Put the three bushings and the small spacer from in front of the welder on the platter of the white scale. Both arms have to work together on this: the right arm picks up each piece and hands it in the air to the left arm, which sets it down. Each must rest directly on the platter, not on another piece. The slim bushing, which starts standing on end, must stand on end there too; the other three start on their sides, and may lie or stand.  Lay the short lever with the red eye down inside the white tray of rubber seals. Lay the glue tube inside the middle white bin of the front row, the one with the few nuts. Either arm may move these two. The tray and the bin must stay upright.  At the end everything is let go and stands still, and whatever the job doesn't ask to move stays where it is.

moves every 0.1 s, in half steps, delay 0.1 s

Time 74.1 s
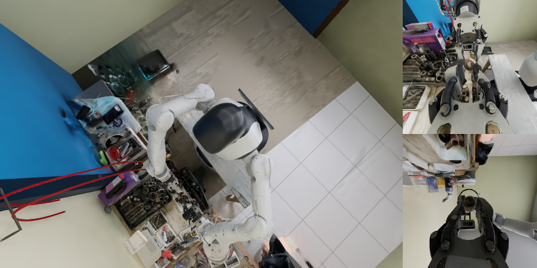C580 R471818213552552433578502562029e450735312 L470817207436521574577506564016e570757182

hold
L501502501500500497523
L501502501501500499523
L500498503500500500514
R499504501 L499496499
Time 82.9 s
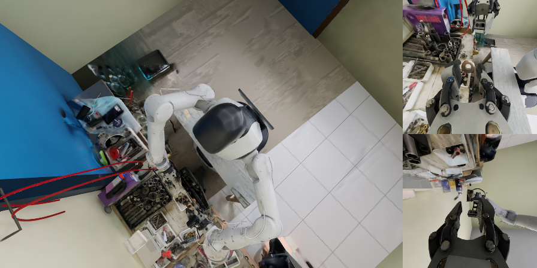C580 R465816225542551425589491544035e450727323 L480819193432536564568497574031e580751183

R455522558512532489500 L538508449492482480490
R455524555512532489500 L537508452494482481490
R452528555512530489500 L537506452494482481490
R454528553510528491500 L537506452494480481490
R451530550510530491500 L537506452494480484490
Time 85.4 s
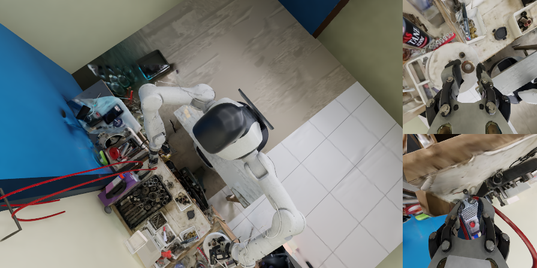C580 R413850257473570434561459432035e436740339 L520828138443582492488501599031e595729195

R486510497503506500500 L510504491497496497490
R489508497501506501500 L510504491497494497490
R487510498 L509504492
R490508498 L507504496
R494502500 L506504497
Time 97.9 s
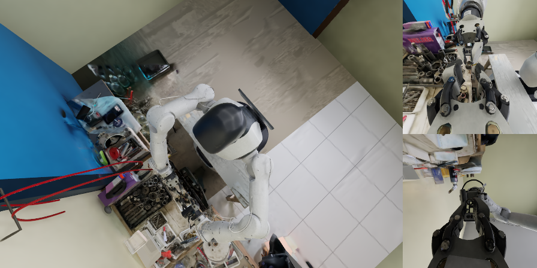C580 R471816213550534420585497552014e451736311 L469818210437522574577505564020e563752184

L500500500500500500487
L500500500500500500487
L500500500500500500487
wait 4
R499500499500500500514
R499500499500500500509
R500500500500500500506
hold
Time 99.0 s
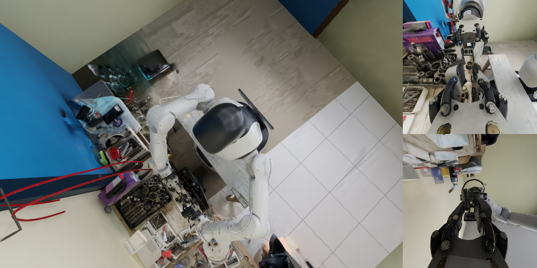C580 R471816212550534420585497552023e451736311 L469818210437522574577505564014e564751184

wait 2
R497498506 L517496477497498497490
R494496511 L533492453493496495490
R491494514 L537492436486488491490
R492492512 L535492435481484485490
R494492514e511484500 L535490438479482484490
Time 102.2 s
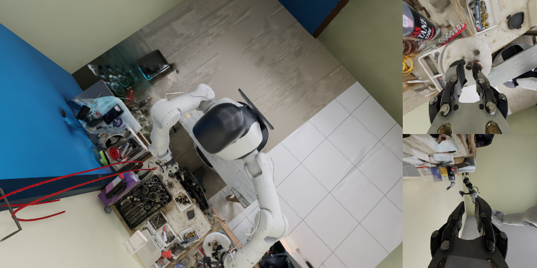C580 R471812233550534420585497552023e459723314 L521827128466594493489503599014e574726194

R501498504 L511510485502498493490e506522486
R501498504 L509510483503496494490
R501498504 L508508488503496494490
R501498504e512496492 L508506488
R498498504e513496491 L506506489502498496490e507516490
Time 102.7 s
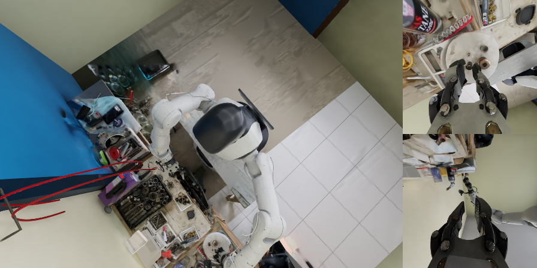C580 R471812234550534420585497552023e461723313 L523829124471596494487502599014e573729191

R501500504 L506506489500498494490e510518491
R501498504 L503506489500498497490
L503504492
L503502497
hold
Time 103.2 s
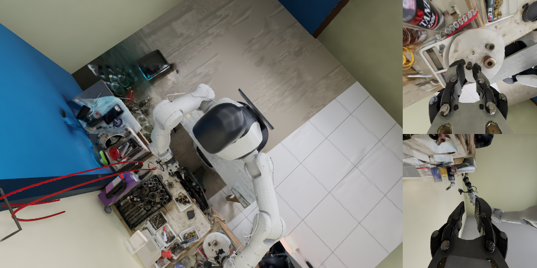C580 R471812234550535420585497552023e462723312 L525830122474596494486502599014e573732190

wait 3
L499508501
L499516501501500499490
L501520501
L500518500
L499516499e512516492
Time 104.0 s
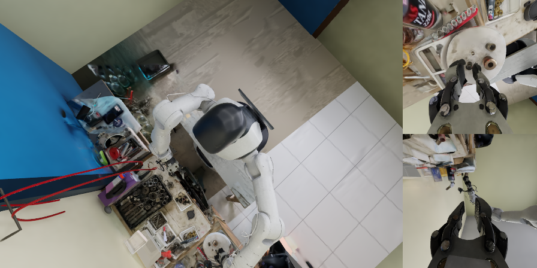C580 R471812235550535420585497552023e462722312 L525832123475597495486501599014e573734189

L501516499e514518492
L500512500
L499508499
L499504499
hold
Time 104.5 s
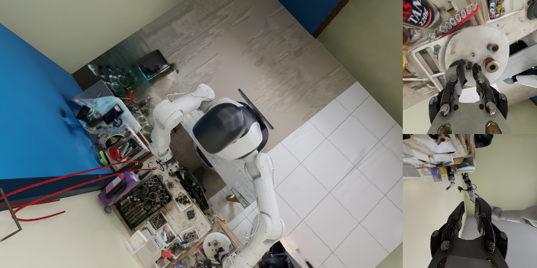C580 R471812235550535420585497552023e462722312 L525835122475597495486501599014e574736188

hold
L500502500501500499514
L500502500501500499511
L500500500500500500508
hold
hold
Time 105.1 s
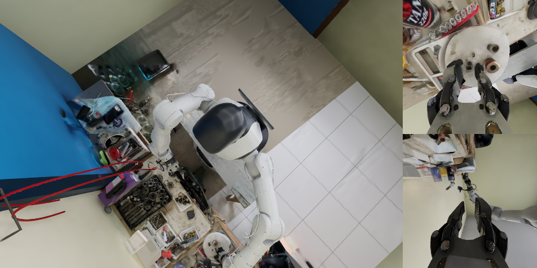C580 R471812235550535420585497552023e462722312 L525835122475597495486501599024e574736188

hold
L504484499
L506468500
L510446507
L513432518
L517426530e567468523
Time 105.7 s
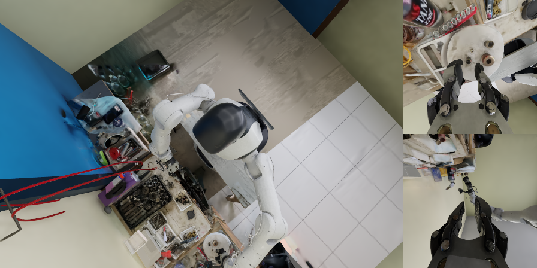C580 R471812235550535420585497552023e462722312 L526828123475597495486501599024e577732190

L520426539e579472528
L504454529
L497480508
hold
hold
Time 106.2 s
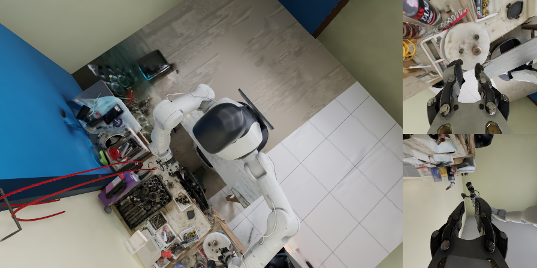C580 R471812235550535420585497552023e462722312 L529817129475597495486501599024e588727194

hold
hold
hold
hold
hold
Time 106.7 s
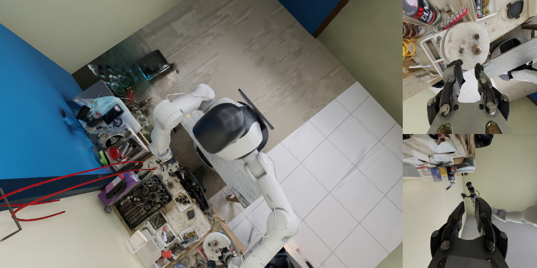C580 R471812235550535420585497552023e462722312 L529817129475597495486501599024e588727194

hold
hold
hold
hold
hold
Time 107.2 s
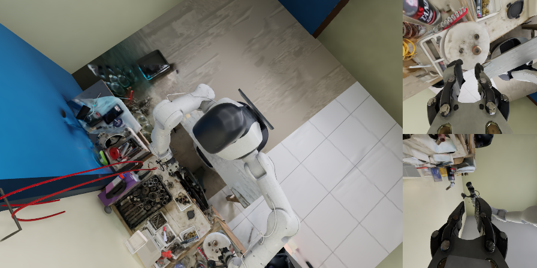C580 R471812235550535420585497552023e462722312 L529817129475597495486501599024e588727194

hold
hold
hold
hold
hold
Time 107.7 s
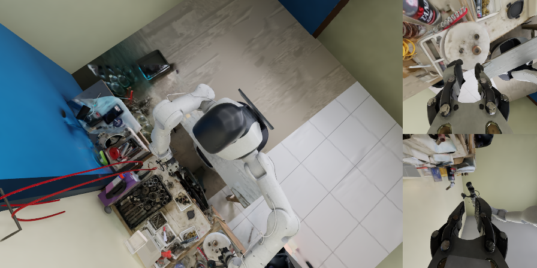C580 R471812235550535420585497552023e462722312 L529817129475597495486501599024e588727194

done
